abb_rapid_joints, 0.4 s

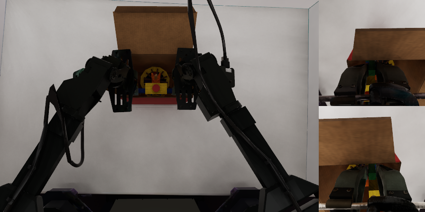R joints 26 20 -7 6 75 116, 397 -67 206, -3 11 -99, -100 3 3, 12. L joints -26 18 -4 -9 71 -115, 397 59 204, 1 -18 -98, 100 -1 1, 12. Camera 298 -4 854, 7 -1 -100, -1 -100 1
T_ROB_R: MoveAbsJ [25.8,19.6,-6.7,5.7,75.2,116.2], vmax, fine, tool0;
T_ROB_R: g_MoveTo 12.0;
T_ROB_L: MoveAbsJ [-25.6,17.9,-3.7,-9.1,70.5,-115.3], vmax, fine, tool0;
T_ROB_L: g_MoveTo 11.9;

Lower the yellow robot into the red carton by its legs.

T_ROB_R: MoveAbsJ [26.1,20.3,-7.1,5.8,74.7,116.3], vmax, fine, tool0;
T_ROB_R: g_MoveTo 27.0;
T_ROB_L: MoveAbsJ [-25.2,17.9,-3.0,-8.6,70.5,-115.6], vmax, fine, tool0;
T_ROB_L: g_MoveTo 26.9;
